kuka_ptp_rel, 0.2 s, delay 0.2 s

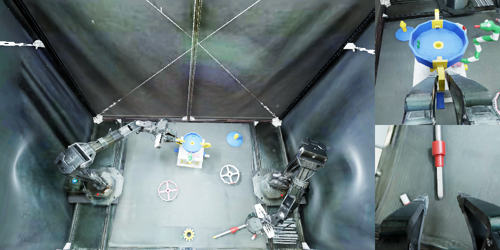R joints 70 -21 63 -43 36 85, -194 -312 64, -16 47 -87, 95 32 0, 39. L joints 47 -5 28 -74 48 98, 202 68 231, -12 -88 -46, -99 13 2, 8. Camera -230 48 1236, 46 -3 -89, 0 -100 3

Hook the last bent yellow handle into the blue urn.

R: GRIP(39.9)
L: PTP_REL {A1 0.67, A2 0.23, A3 1.76, A4 -4.41, A5 0.64, A6 4.66}
L: GRIP(0.0)
